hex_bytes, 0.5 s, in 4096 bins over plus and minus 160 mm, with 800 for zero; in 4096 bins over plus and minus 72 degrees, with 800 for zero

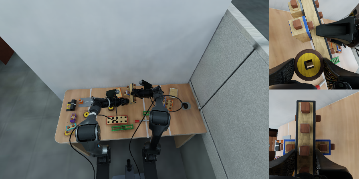R 0 895 561, -68 64 35, 70 71 7, 31. L -67 889 496, 69 59 41, 71 -65 -27, 51. Camera 1026, 0 83 56, 100 0 0

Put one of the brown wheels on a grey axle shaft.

800800800800800800FFF8027F7800800800800E54
